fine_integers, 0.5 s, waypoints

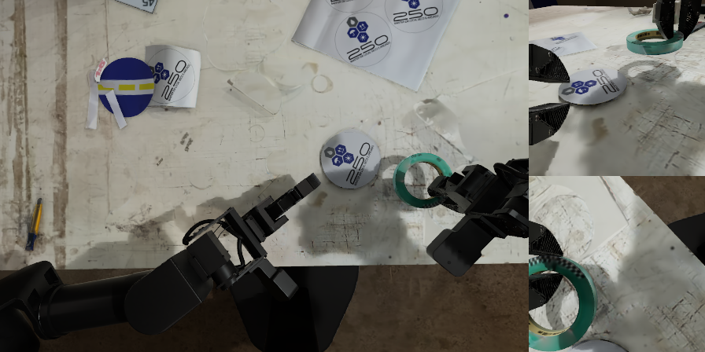R 282 -286 65, -2 -2 -100, 65 76 -3, 19. L 304 -33 58, 49 -66 -57, -34 45 -82, 24. Camera 298 8 705, 3 7 -100, 0 -100 -7
28243,-28610,6465,-10828,-29385,400,1920,30445,-3318,5829,-8096,24166,-12717,2359

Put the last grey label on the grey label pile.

32664,-17060,5607,-10732,-29456,76,0,26826,8573,9416,-9683,24555,-10814,6195
